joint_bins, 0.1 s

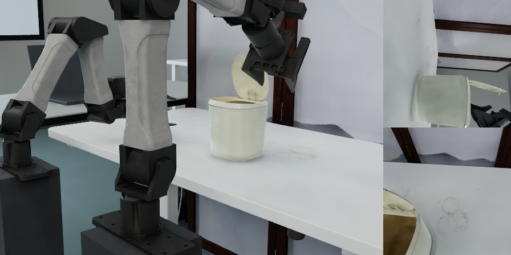R joints 9 89 73 -15 -8 4, 441 -152 196, 81 28 -52, 25 -96 -13, 74. L joints 17 129 49 80 68 -96, 420 197 89, 63 -78 0, 7 6 100, 68. Camera -436 -885 336, 64 74 -21, 76 -65 0

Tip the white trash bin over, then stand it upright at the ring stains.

117 133 126 136 107 118 255 124 131 132 128 123 128 234
